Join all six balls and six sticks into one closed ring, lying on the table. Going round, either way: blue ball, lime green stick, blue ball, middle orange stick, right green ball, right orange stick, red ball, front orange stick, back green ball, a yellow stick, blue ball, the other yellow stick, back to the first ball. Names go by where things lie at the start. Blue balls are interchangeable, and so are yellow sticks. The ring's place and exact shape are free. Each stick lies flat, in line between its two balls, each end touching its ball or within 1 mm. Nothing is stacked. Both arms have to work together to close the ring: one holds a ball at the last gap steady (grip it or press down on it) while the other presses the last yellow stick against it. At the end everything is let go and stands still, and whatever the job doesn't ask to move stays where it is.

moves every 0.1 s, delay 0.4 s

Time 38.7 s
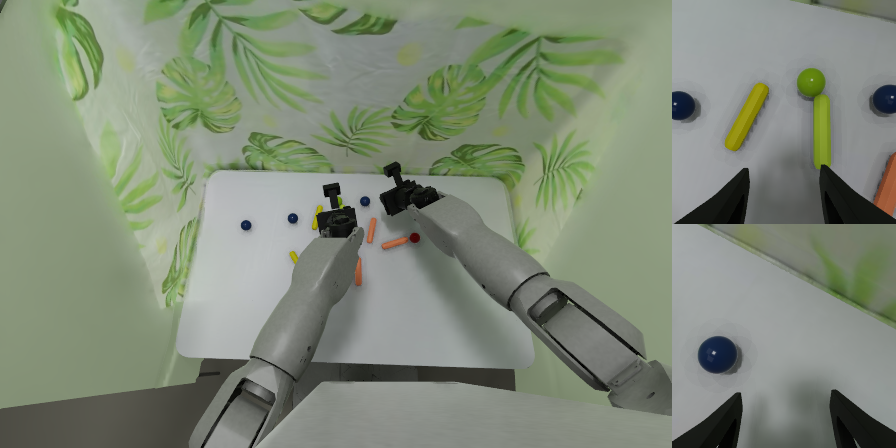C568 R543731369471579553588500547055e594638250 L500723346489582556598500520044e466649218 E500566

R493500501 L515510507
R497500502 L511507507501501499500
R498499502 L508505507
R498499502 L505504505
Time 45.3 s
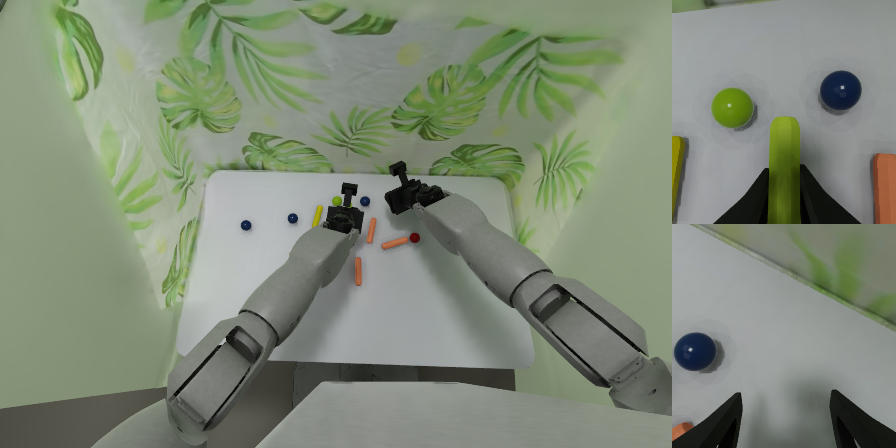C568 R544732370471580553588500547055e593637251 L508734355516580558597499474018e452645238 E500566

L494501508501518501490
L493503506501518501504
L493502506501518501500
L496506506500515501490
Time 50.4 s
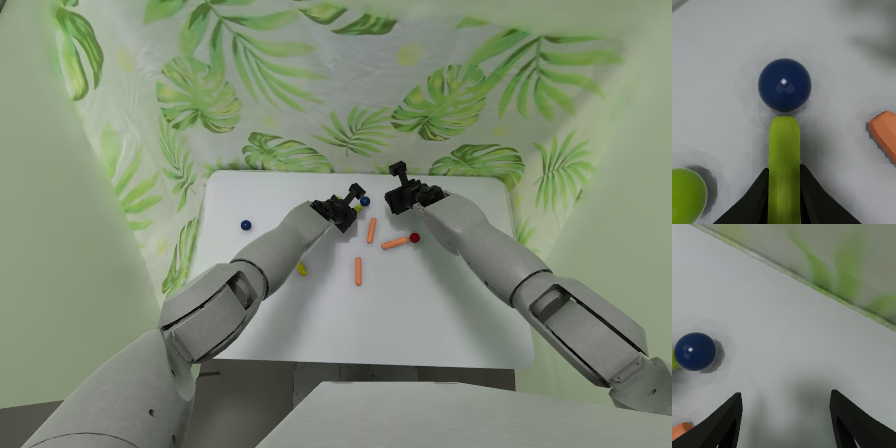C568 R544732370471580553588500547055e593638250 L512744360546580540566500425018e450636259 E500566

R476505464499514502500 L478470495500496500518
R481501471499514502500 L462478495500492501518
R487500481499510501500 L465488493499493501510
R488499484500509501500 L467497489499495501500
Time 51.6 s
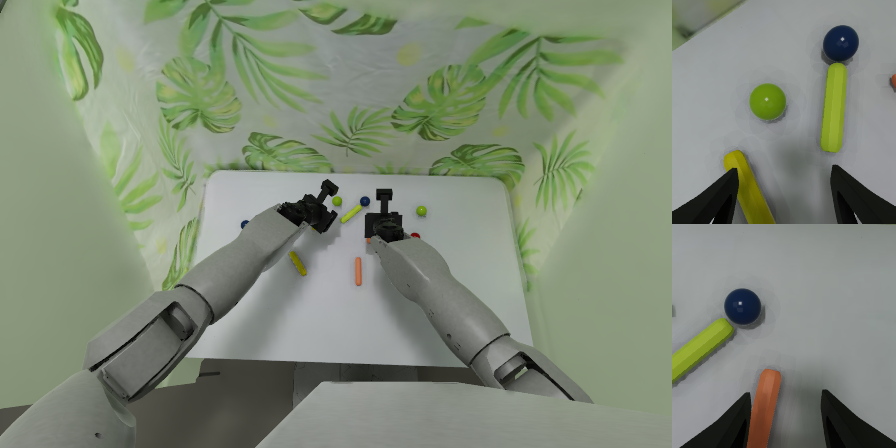C568 R531732347504579561600500494044e574648224 L489731355539579547577500436058e425636245 E500566

R490502488499506501500 L464501492500494501500
R494502496 L470500494500495500500
R499501502 L478499494500496500500
R504501504 L481499495500497500500
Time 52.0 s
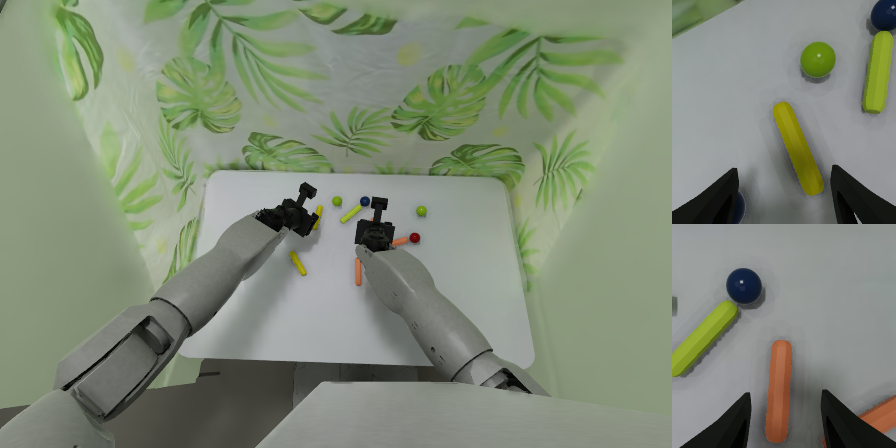C568 R527732341513579559598499479044e567649219 L475732352535579550582500442058e418635239 E500566

R504501503 L484500496500497500500
R502500503 L486500497
R501500502 L490499498
R502500502 L496501500
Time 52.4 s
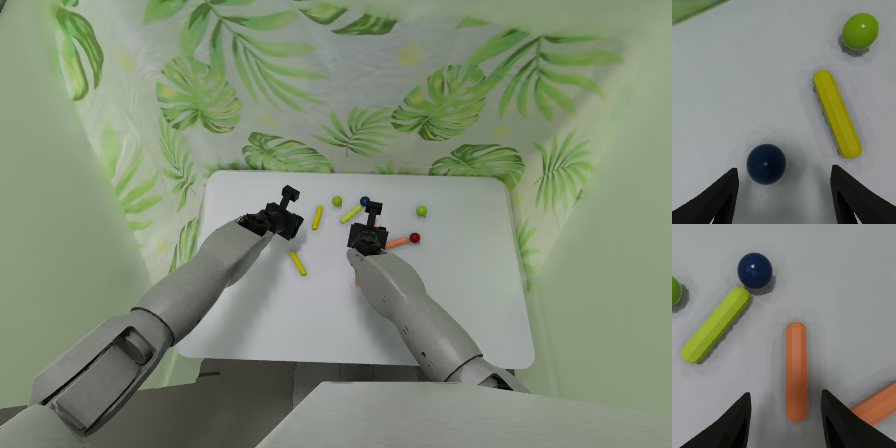C568 R524732340513580559598501478044e564649218 L466732351532579552585500447058e414633236 E500566

R502500502 L501503502
R502501502 L504504503
R502500502 L504503503
R502499502 L505500504
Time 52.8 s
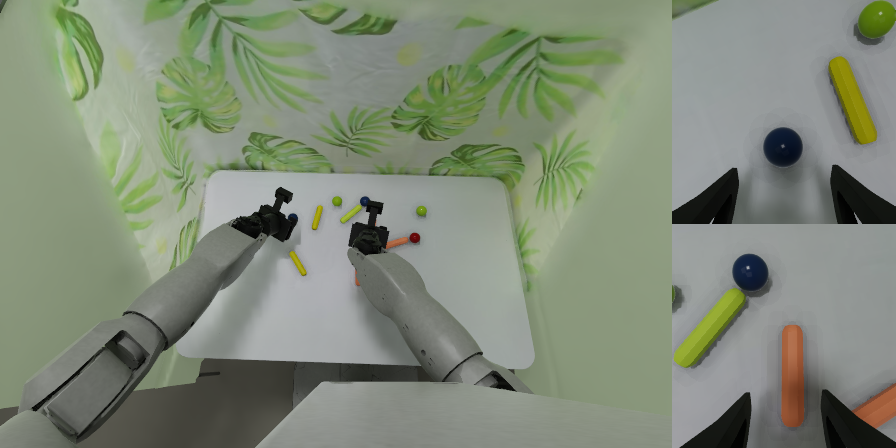C568 R525733340513580559597500478044e564649219 L462732350531579552586500448058e412633235 E500566

R502499501 L503500503
R501499501 L501500502
hold
L502499501
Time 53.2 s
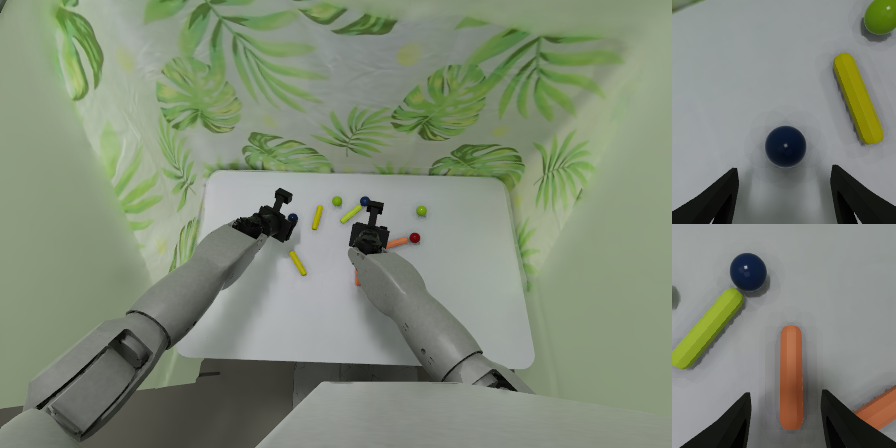C568 R525733341513580559597500478044e564649219 L463734351531580552586500449058e413634235 E500566

L502499502
L501499501
hold
hold
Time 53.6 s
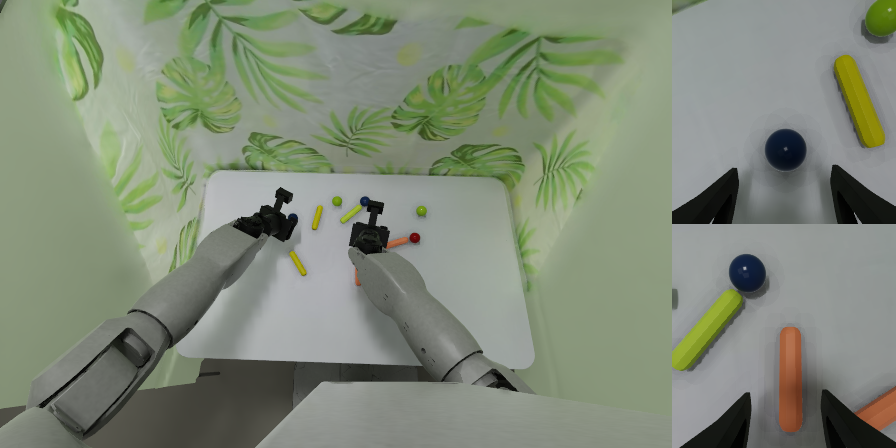C568 R525734341513580559597500477044e564649219 L462734351531580552586500449058e414634235 E500566

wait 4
R502507504 L502506504
R503513508 L504511507
R504514509 L507512509
R501509509 L509508508
R500506507 L507506506
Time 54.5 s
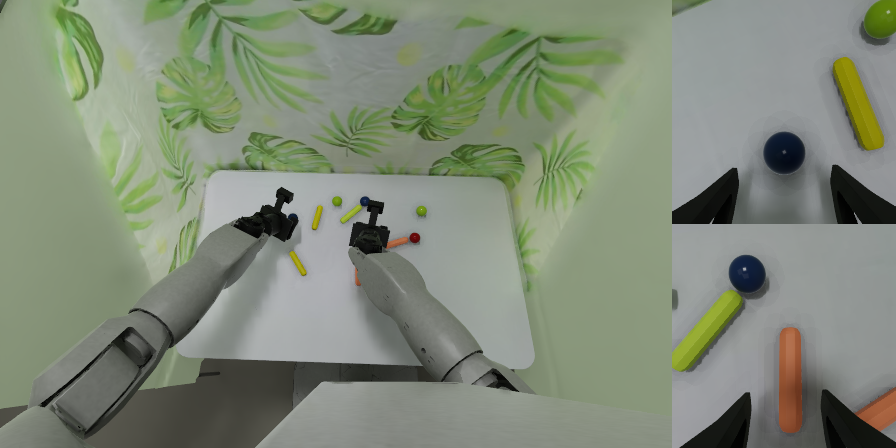C568 R525735341513579559597501478044e563649221 L462735352531579552586500449058e415634237 E500566

R499505504 L503506504
R499506502 L501506502
R499506502 L502506502
R498504502 L503504502
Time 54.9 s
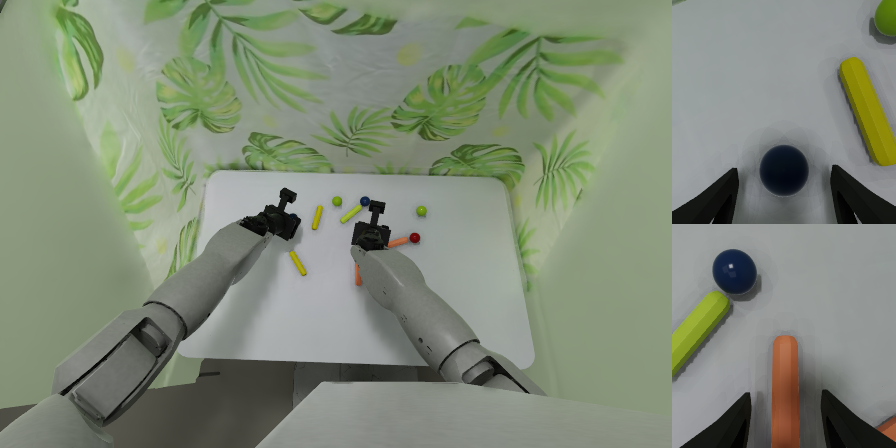C568 R527740344513580559597500477044e562648225 L465740354531579553586500449058e420635240 E500566

R498502503e504497507 L503503503
R498502503e505497508 L503503503
R499501502501499500467 L501502501500500500468
R503500501501499499467 L501500501500500500468
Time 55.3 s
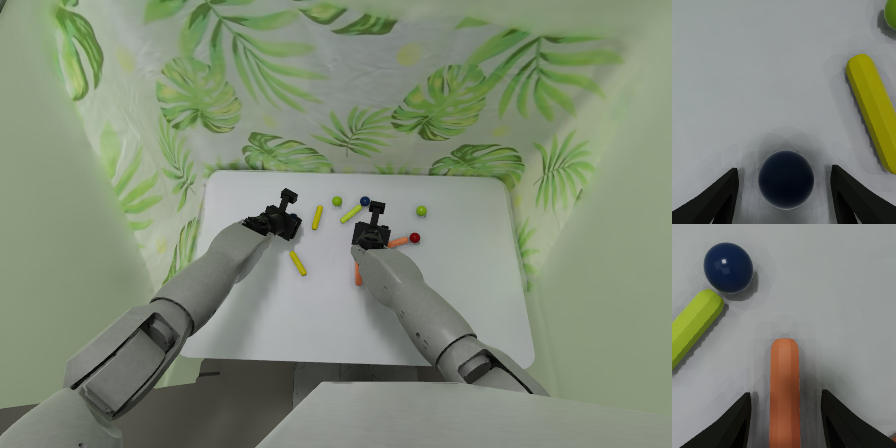C568 R527743345514580559597500477044e562647227 L465743355531579552586500449058e423636242 E500566

R503500499500499499480 L501499500500501500481
R502500499499500500494 L501499500500500500493
R502500499499500500494 L500498500500500500493
R501500498499500499493 L500498500500500500493
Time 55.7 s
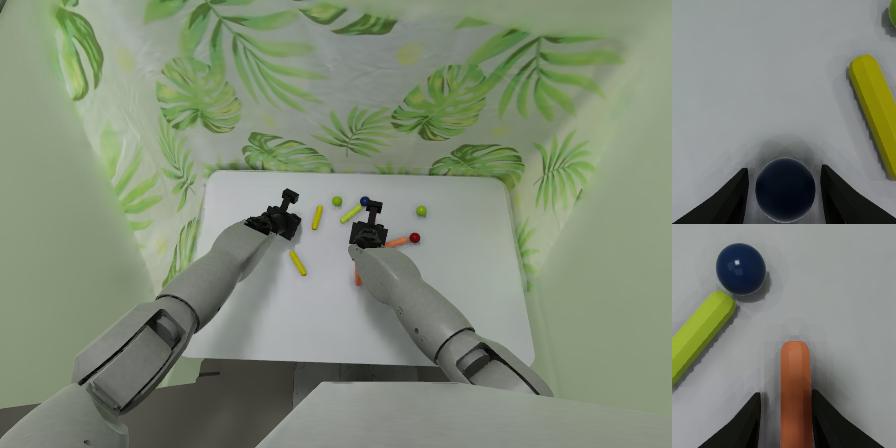C568 R526743346513579560597501478018e562647229 L465744356531579552586500449034e424636243 E500566

L501499499
hold
hold
hold
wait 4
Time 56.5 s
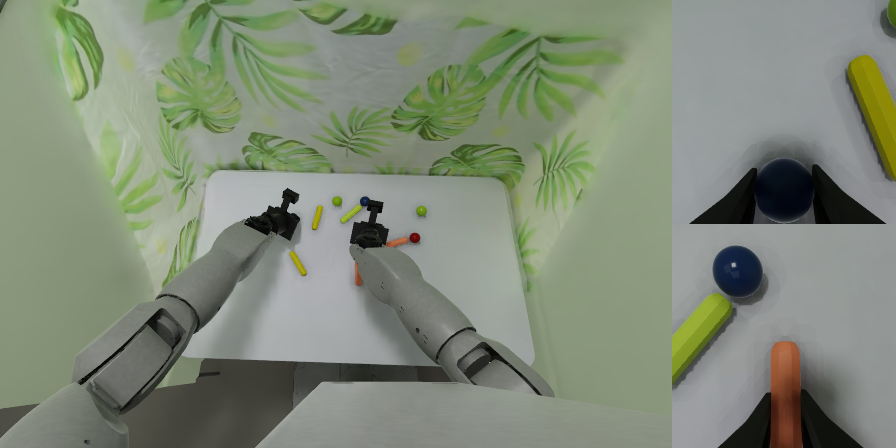C568 R526743346513579560598501478018e563647228 L465744356531579552586500449034e424636243 E500566

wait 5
R499484498
R499469496
R496471496501492502504
R496480499501485502490
R506487506501482500490
R513488512502483499504
R514488516502483499500
R513489517502483499500
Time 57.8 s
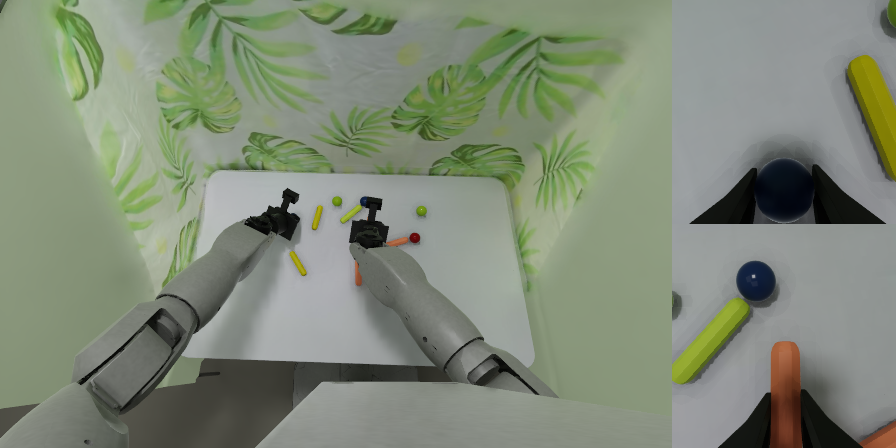C568 R523735344505580560599502488018e569648225 L465744356531579552586500449034e424636243 E500566

R512491516502483500500
R512495513501483500500
R514496513501483499500
R514494515501483499500
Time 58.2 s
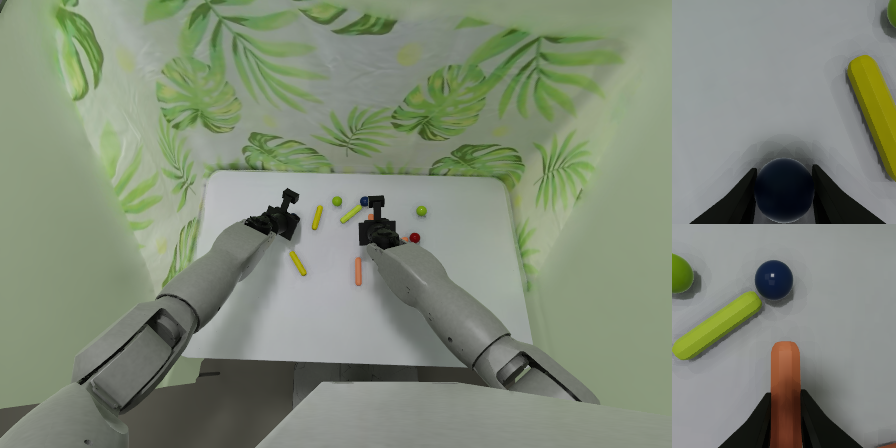C568 R527734346492580559599501512018e581647228 L465744356531579552586500449034e424636243 E500566

R514493516501483499500 L500498501
R513493517502483499500
R512493517502483500500
R511493516502483500500
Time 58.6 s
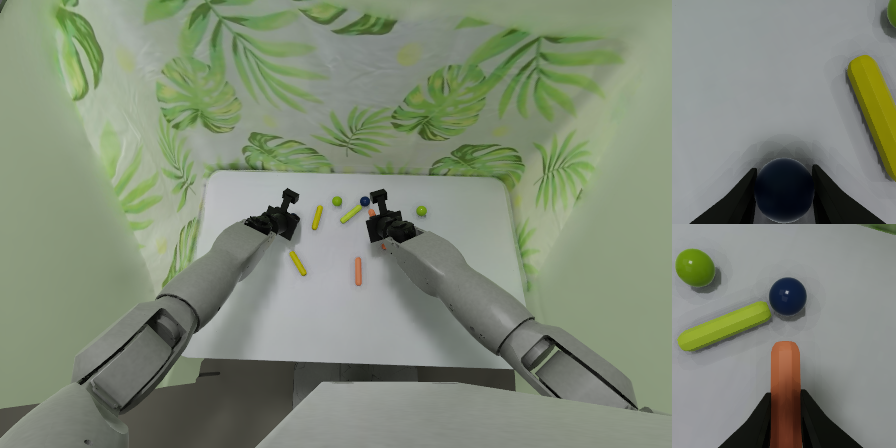C568 R529734349478580556594502534018e591644234 L465744356531579552586500449034e424636243 E500566

R512494516502483500500
R512495516501483500500
R509496515501483500500
R506496515502483500500
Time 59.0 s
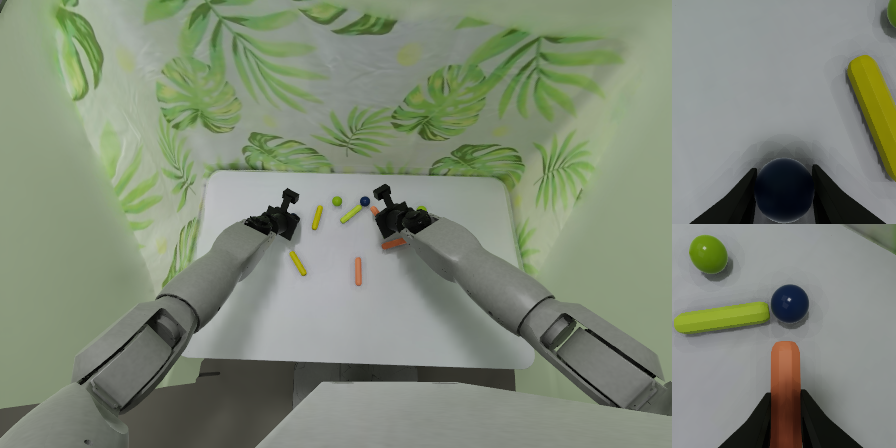C568 R533734353464580548581502558018e599639243 L465744356531579552586500449034e424636243 E500566

R503502512502485500500
R502507509501489500500
R499508505500492500500
R491505503500495501490
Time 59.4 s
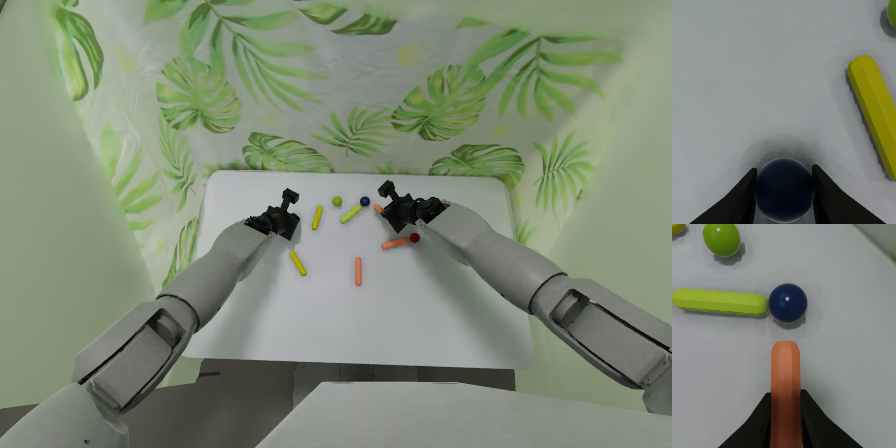C568 R536735356453580538564501576018e602634252 L465744356531579552586500449034e424636243 E500566

R489503503501497501490
R489502503501498501504
R490499503
R492500503
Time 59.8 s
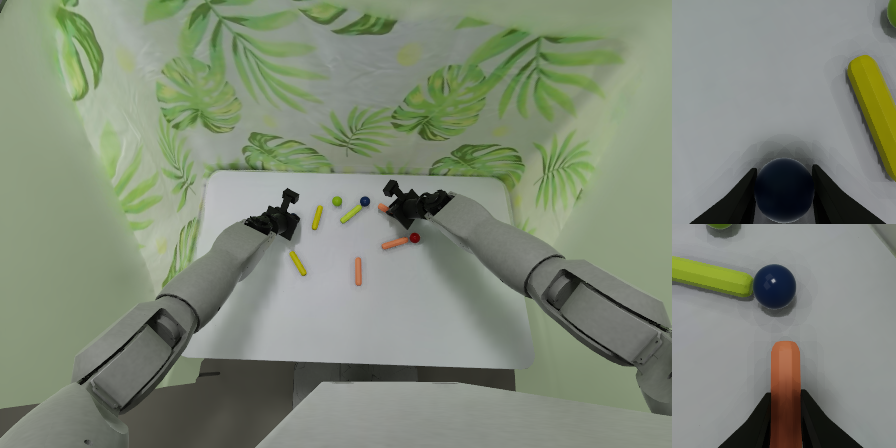C568 R540740358451580533556500583018e599632258 L465744356531579552586500449034e424636243 E500566

R493501503500499501490
R493500502
R492498501500499501504
R494497501
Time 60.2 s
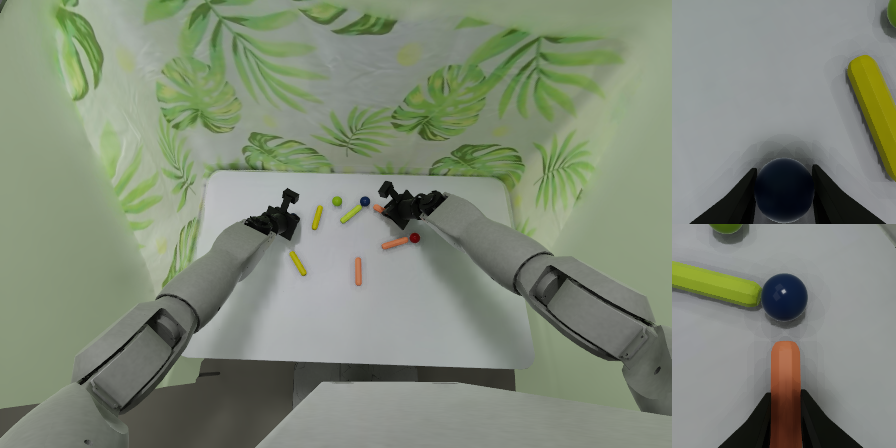C568 R537741359450580533555500583018e595632260 L465744356531579552586500449034e424636243 E500566

R494496501
R495496501501499501490
R496496500
R496496500500499501504
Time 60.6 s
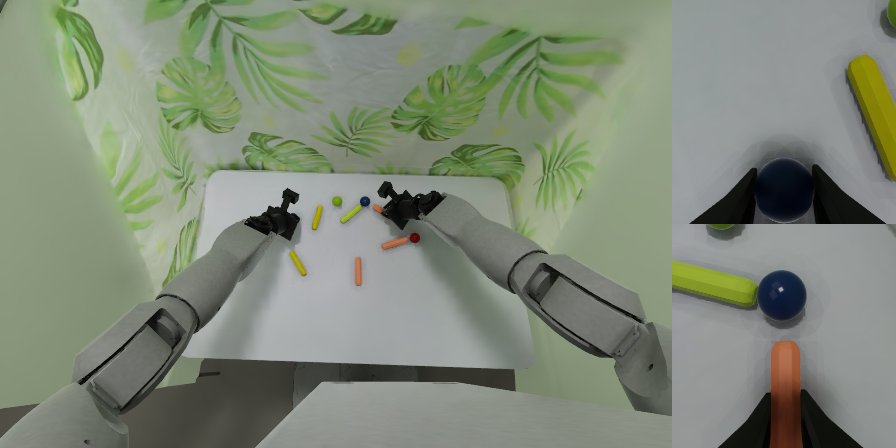C568 R536742360450580533556501583018e593632261 L465744356531579552586500449034e424636243 E500566

R498498500
R499498500
R498497501501499500490
R499498500
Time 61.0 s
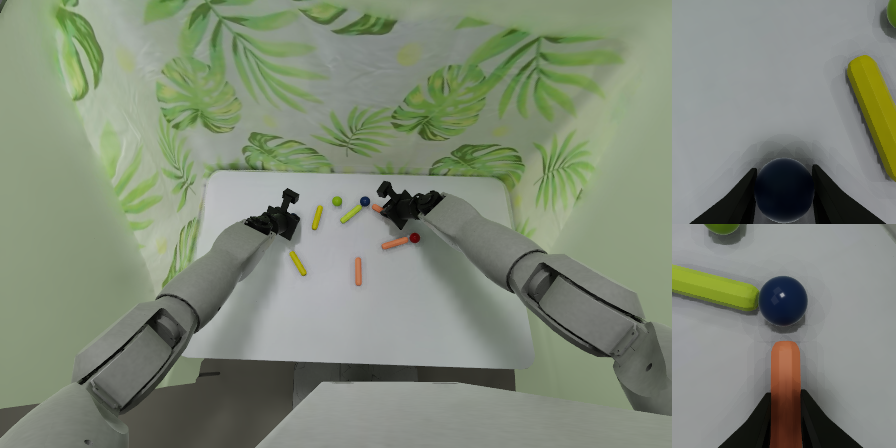C568 R536742360449580533555501583018e593632261 L465744356531579552586500449034e424636243 E500566

R500499500500500500504
hold
R500498501
R500498500500500500490
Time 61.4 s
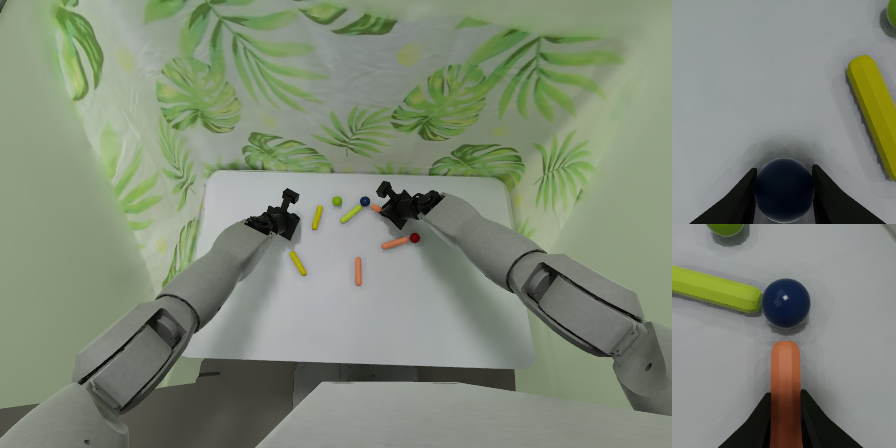C568 R536742360449579533555500584018e592632261 L465744356531579552586500449034e424636243 E500566

R500498501
R500498500500500500504
hold
hold
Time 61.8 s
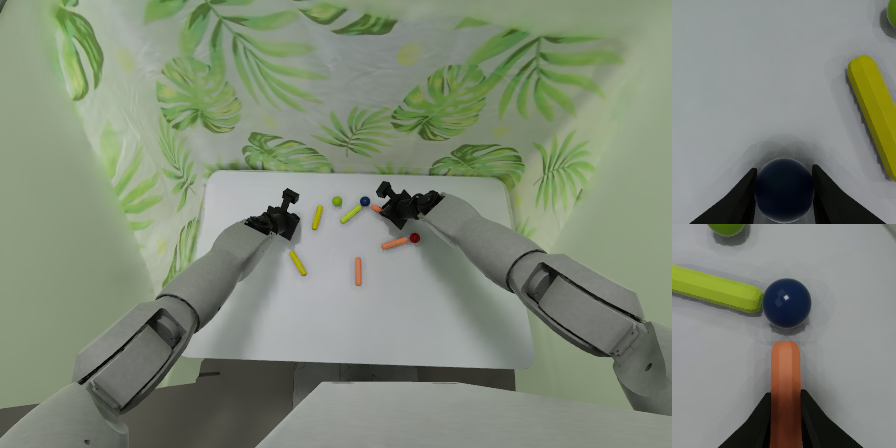C568 R536742360449579533555500584018e592632261 L465744356531579552586500449034e424636243 E500566

R501500500500500500490
R499501501
R498501502500499501504
R496501502
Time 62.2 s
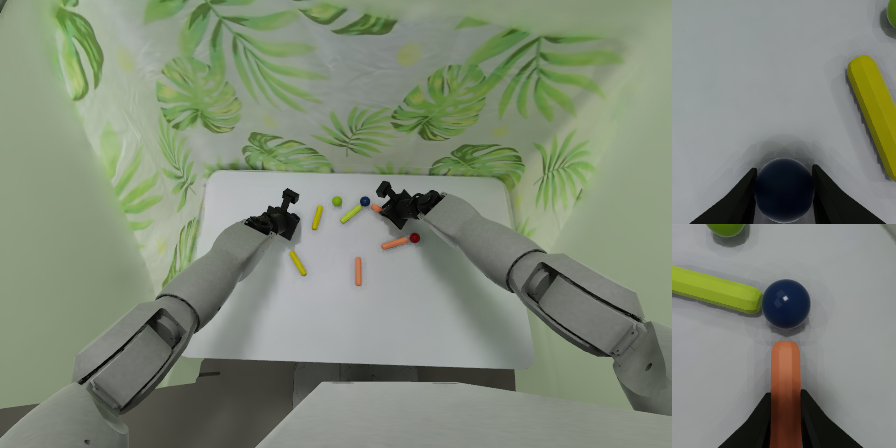C568 R536742360449579533555500584018e592632261 L465744356531579552586500449034e424636243 E500566

R496500502
R496499501500500500490
R497500500
R498500500500500500504
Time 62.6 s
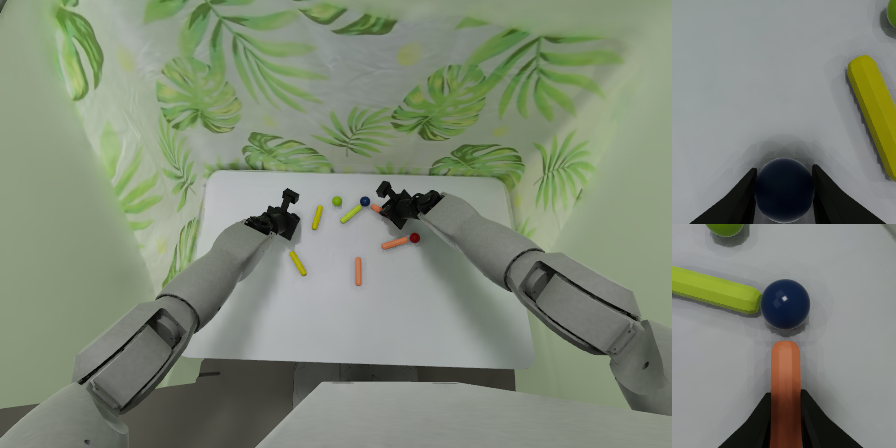C568 R535743361448579533554501584018e591632262 L465744356531579552586500449034e424636243 E500566

hold
R499498500
R499498500500500500490
hold
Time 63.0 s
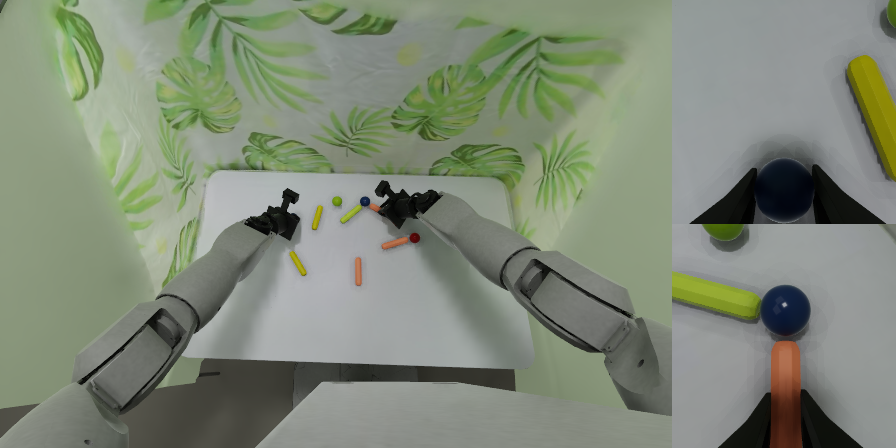C568 R535743361448579533555501584018e589632262 L465744356531579552586500449034e424636243 E500566

R500499500500500499504
R500499500500500500524 L496485497
R500499499500499500524 L493472494
R504485498500500500516 L507467492501505500490
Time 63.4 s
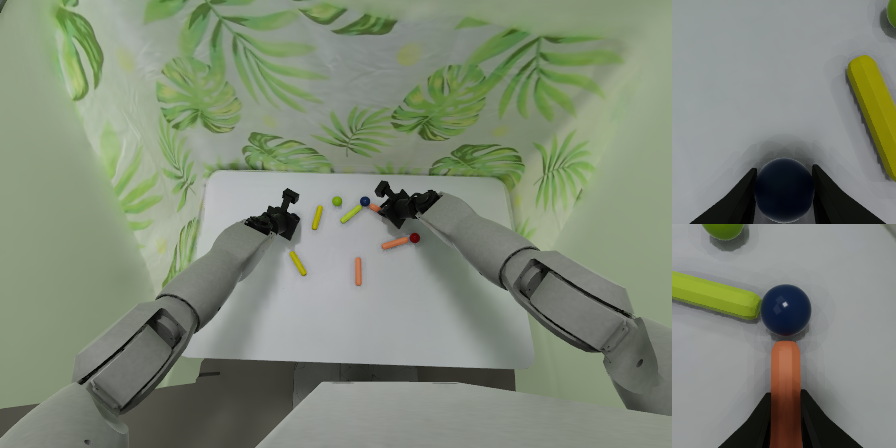C568 R534743361448579533554501584018e589632262 L465744356531579552586500449034e423636242 E500566

R507472496 L516473492501509501490
R517473496500505500518 L530484492501511500490
R529483497500511499518 L540491493501510499490
R530490492499512499511 L541495495501509499490
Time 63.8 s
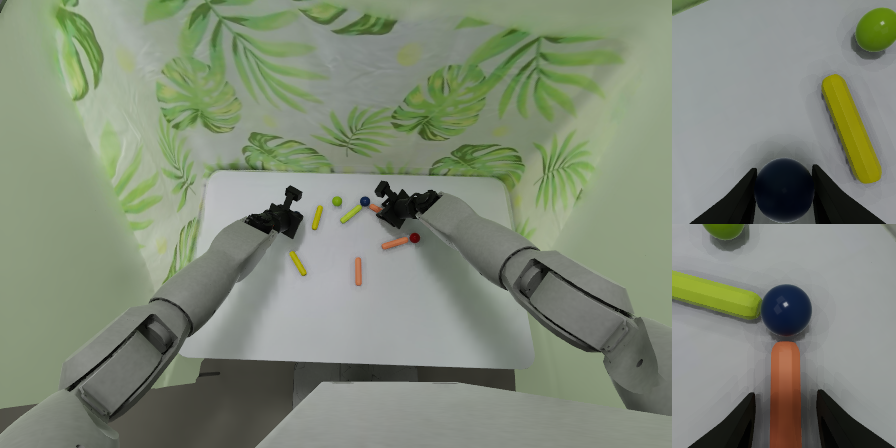C568 R533742360448579532554501584040e592632261 L468735354534579552584499446034e420635240 E500566

R518497489498506500500 L527494499501505499490
R520500489499507500500 L526495499501506499490
R527499494500511500500 L529498496501508500490
R528498494500511501500 L530498496501508500490
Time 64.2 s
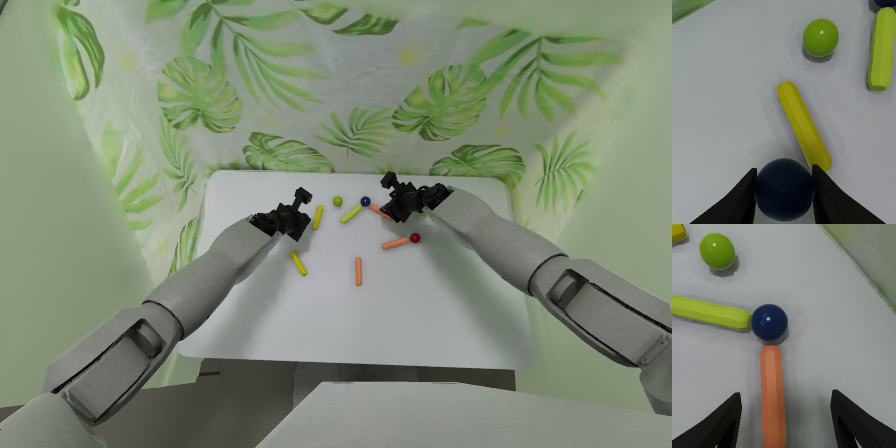C568 R541732361453579539563500578057e603632256 L479733350539579547576500436034e418634240 E500566

R536503490499511500500 L529506497501507499490
R540504490498512499500 L526515497501507499490
R533503490498511499500 L519517498500505500490
R526501492499509500500 L512512501
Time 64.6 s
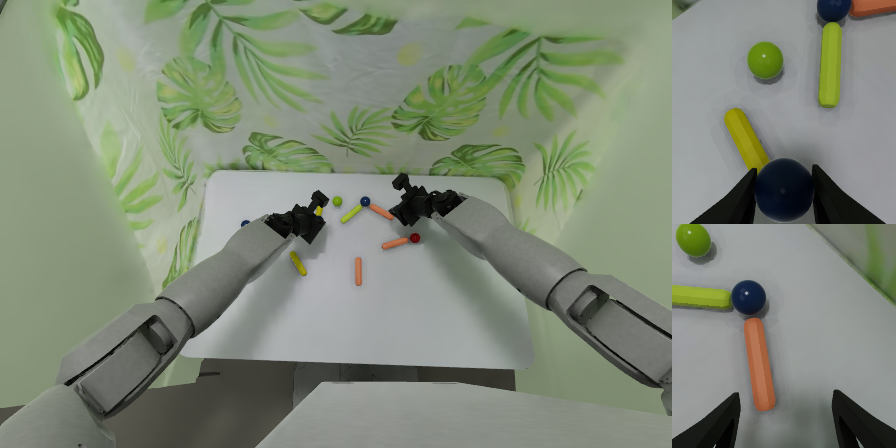C568 R548730359456578544571500570057e610633249 L490733348544579544570501429034e421635242 E500566

R521500493500508500500 L506506505
R519501494500507500500 L501504506
R515502494499505500500 L500503504
R514501494499504500500 L501502503
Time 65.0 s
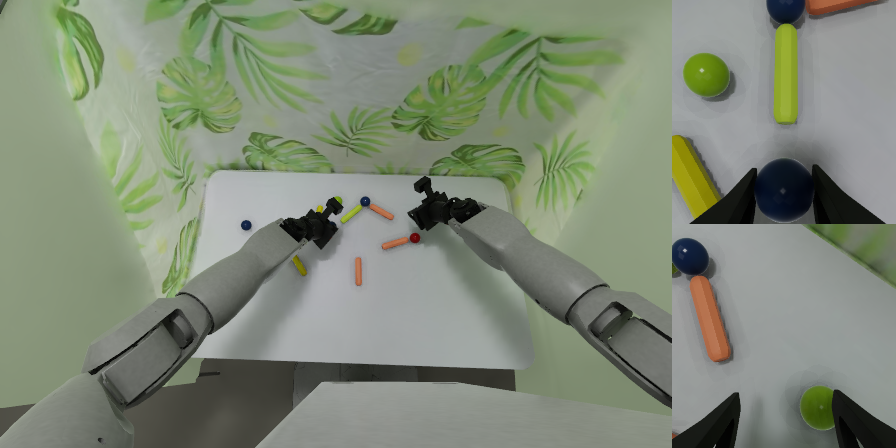C568 R563732357465580549581500558057e615633243 L498740345547578540565500424034e427637244 E500566

R513499497499504500500 L502501503
R508499498500503500500 L502500502
R502502499 L503500503
R497504500 L503500504
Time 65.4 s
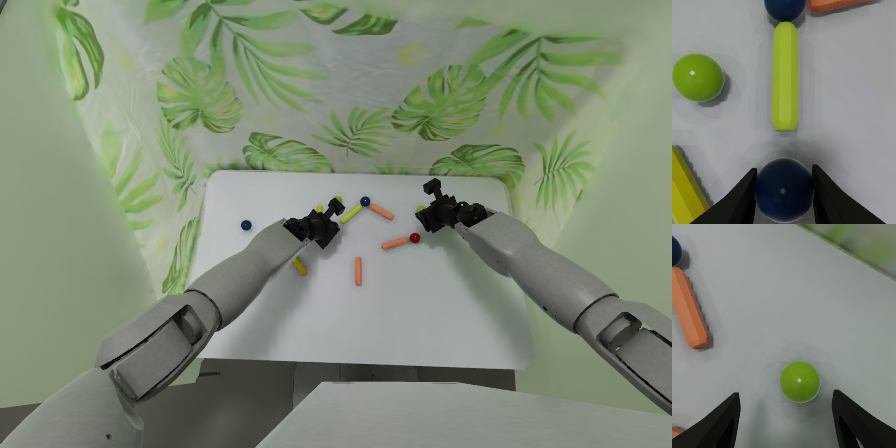C568 R568732356468580552585500552057e617633240 L498742347547578541565500424034e430637246 E500566

R496505502 L504501504
R496503501 L503499503
R497501502 L503498503
R499501502 L503497504
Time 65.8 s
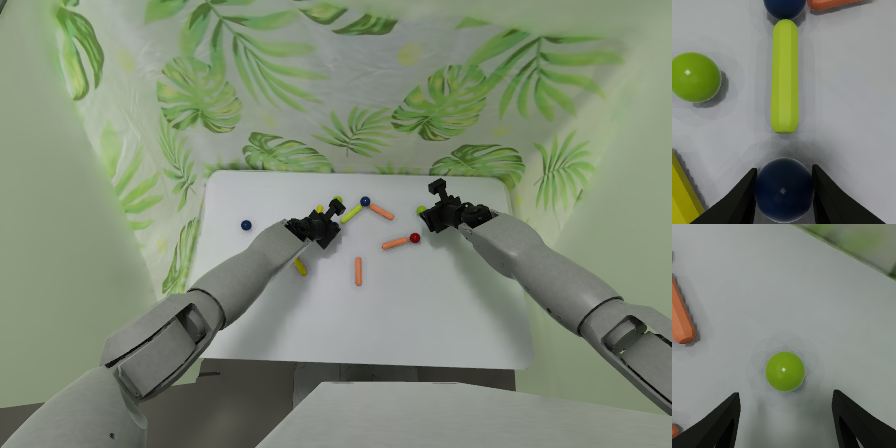C568 R570732356470580553587500550057e617633239 L498743347547578541565500424034e432637246 E500566

R499501502 L502497504
L502497503
L501498501
hold
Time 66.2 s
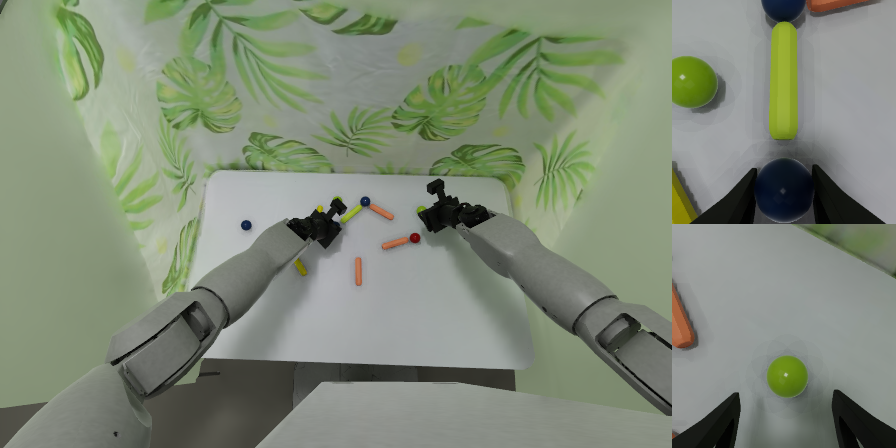C568 R569734357470580553587500549057e616634240 L499744348547578541565500424034e433638247 E500566

hold
hold
L500498501
hold
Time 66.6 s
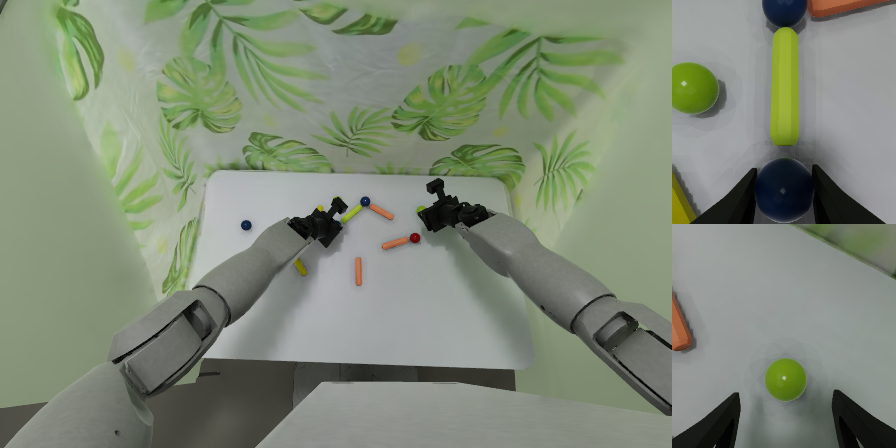C568 R569734357470580553587500549057e614634241 L500743349547578541565500424034e434637248 E500566

L501498501
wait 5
R498506504 L501498501
R496511507 L502499502
R494512508 L503499503
R493507507 L503498503
R496505506 L503498502
R498505504 L501499501
R500506503 L501499500
R499506502
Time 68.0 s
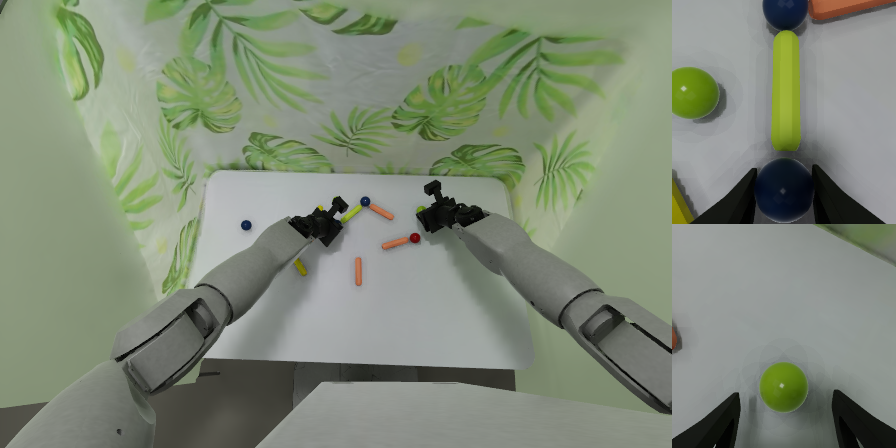C568 R568739359470580552587500549057e610635244 L501743350547578541565500424034e435637248 E500566

R498504502 L501499500
R497503503
R498503503 L501499501
R499502502500499500468
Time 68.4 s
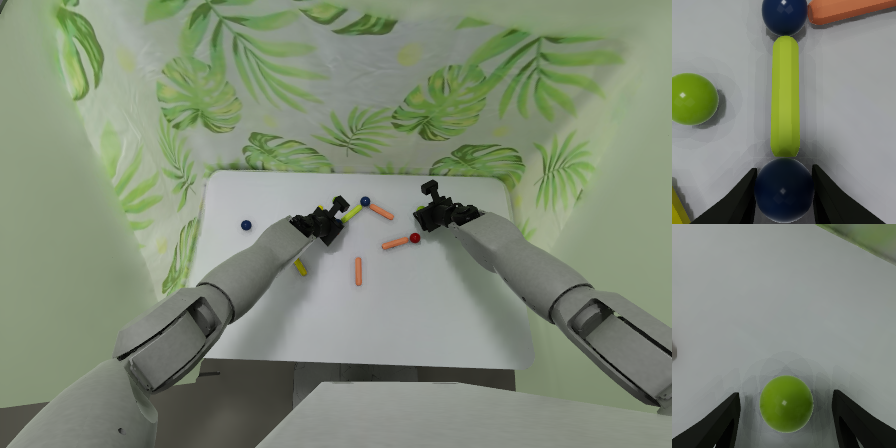C568 R567742360470580553587500549057e607635246 L501743350547578541565500424034e435637249 E500566

R499499501500499500468 L500498501
R501498501500500500481
R501498501500500500493
R501498501500500500493
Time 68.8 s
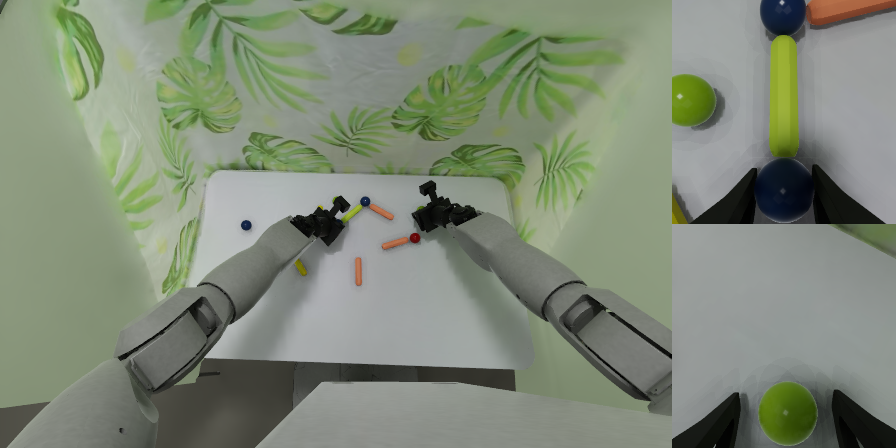C568 R566744361470580552587500550045e605636247 L502744350547578541565500424034e436638249 E500566

R501498501500500500493
R501498500
hold
hold
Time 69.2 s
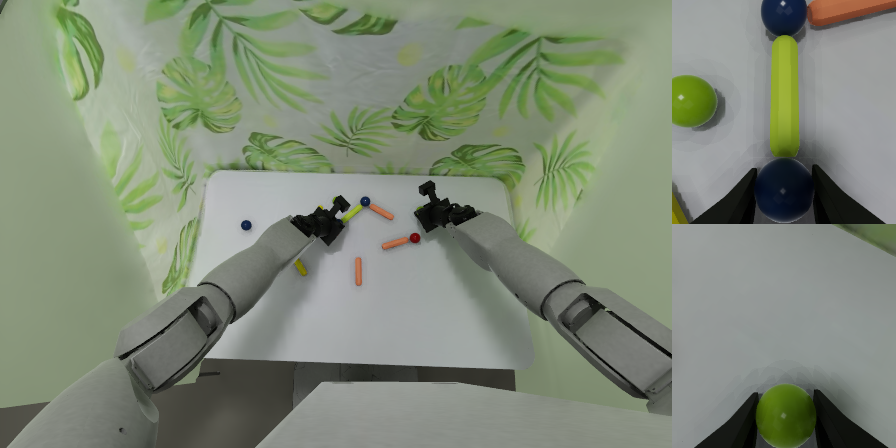C568 R566744361469580552586500550034e605635247 L502744350547578541565500424034e436638249 E500566

hold
hold
L500499501
hold
hold
L501498500
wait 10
R502485497 L501499500500500500522
R504472494 L500499500500500500522
R499468493501493501490 L496485498500500500517
R497472494501486500490 L491472496
R488483491501482499490 L488470498500492500490
R481489490502482499490 L480480500500484501489
R474495489502482501490 L483492494498482501494
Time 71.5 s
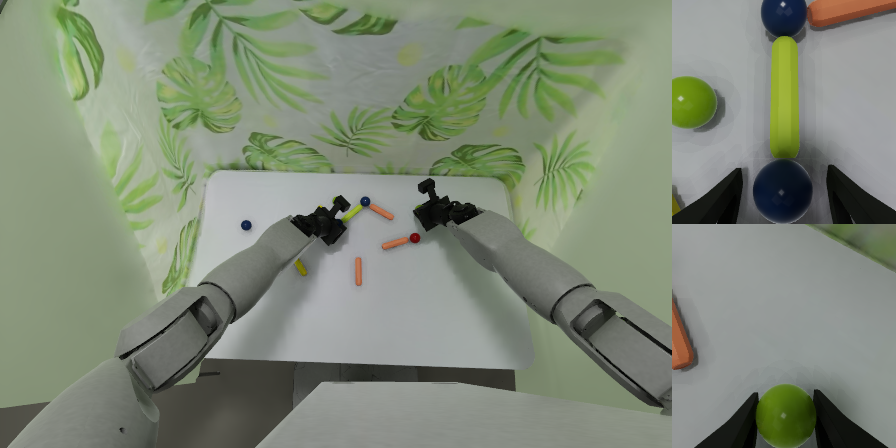C568 R564736359466579551584502554034e610634245 L503742350548578540565500424055e434637248 E500566

R469500486501482501490 L489498490497483499500
R478512490501484500490 L487500492498483499500
R485519496501487500490 L485500496499484499500
R494515500501493500490 L490501496499490500500
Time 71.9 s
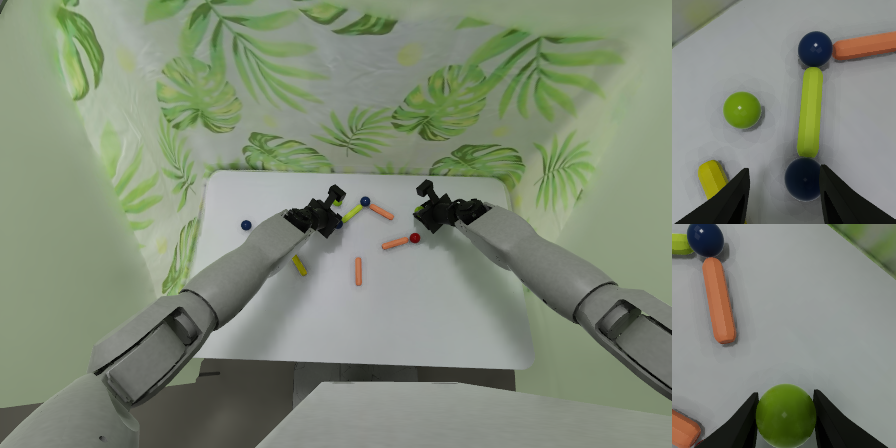C568 R558733353455579541568501573034e616631246 L497732352539578549577502436044e428638243 E500566

R494511504 L489501496498489500500
R493511504 L485500498498486500500
R496509505 L490500497499489499500
R494504502 L493502495499492500500
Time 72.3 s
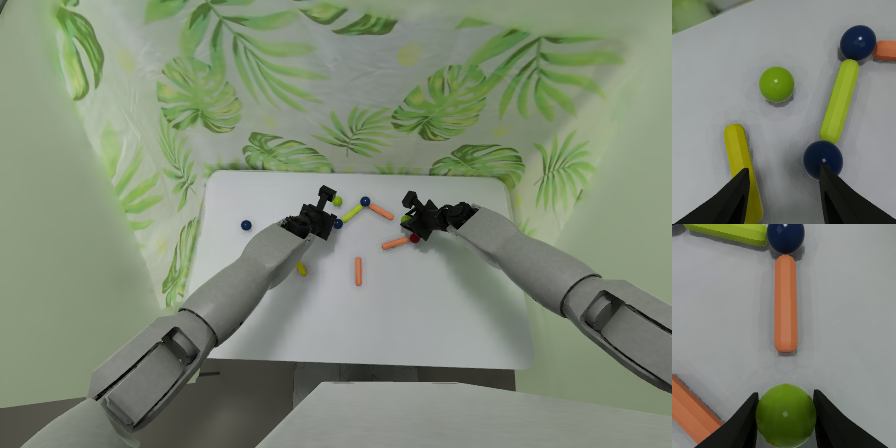C568 R552740349448579533554501584034e612632250 L491732351529578555588500453044e429640236 E500566

R496501502 L492502496499491500500
R496499503 L491500498499490499500
R496499504 L493500498499492499500
R497499503 L498503499499496500500
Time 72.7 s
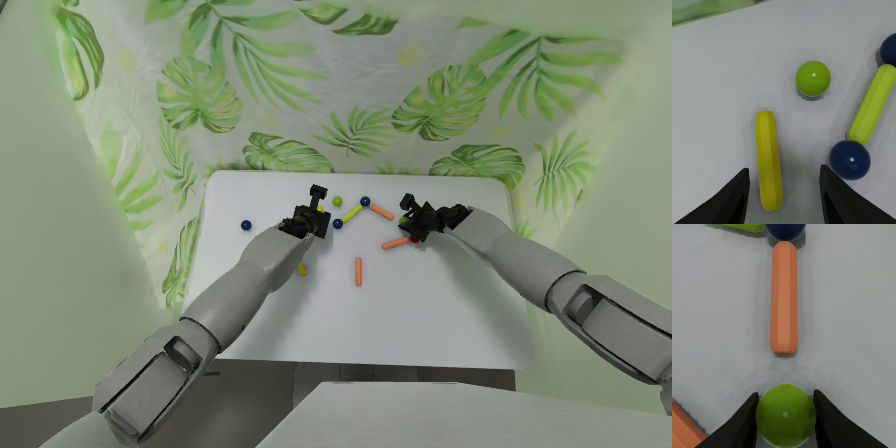C568 R550743350447578533554501584034e607633252 L486732351521579558594500466044e431642232 E500566

R497499502 L501505500
R496499502 L502505502500500500500
R497499502 L500503503
R498498501 L500501504
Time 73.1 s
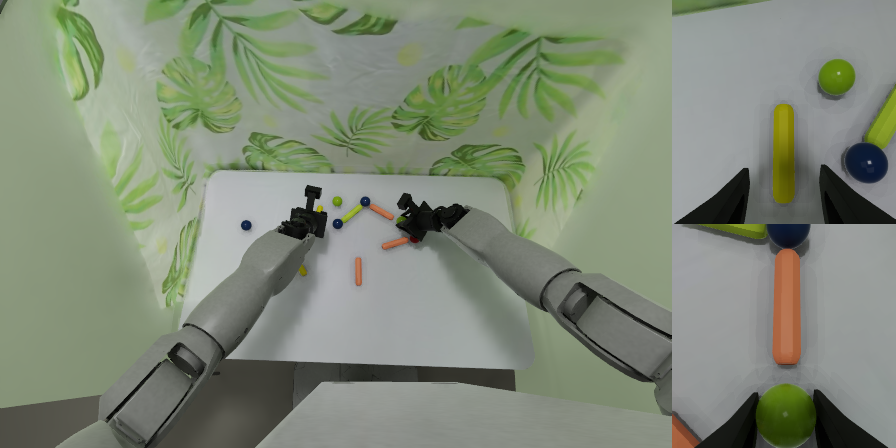C568 R549743351447578533554500584034e605633253 L483732352515579559597500476044e433643230 E500566

R499497501 L499500503
R499498500
hold
hold
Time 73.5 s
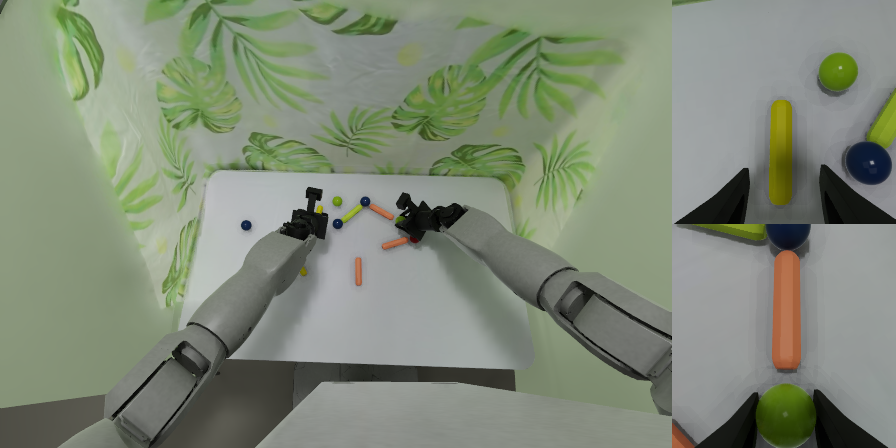C568 R548744352447578533554501584034e604633253 L484734352515579559597500476044e434643231 E500566

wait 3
R499499502 L501506505
R498499503 L501513508
R496498504500501500490 L502514509
R496498502 L503508509
R496499501 L502506507
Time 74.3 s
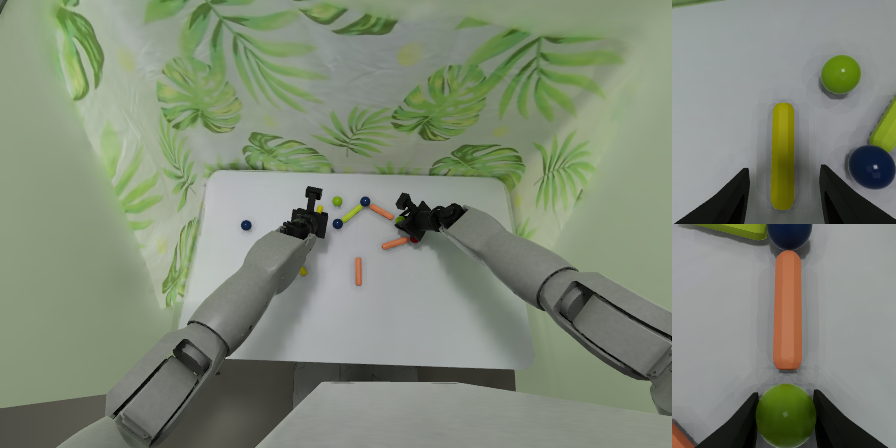C568 R548744352447578533553500585034e604633253 L483735353515579559597500476044e436643233 E500566

R497499500 L501506504
R498499501 L501507503
R498498501 L501507502
R498499501 L501504502
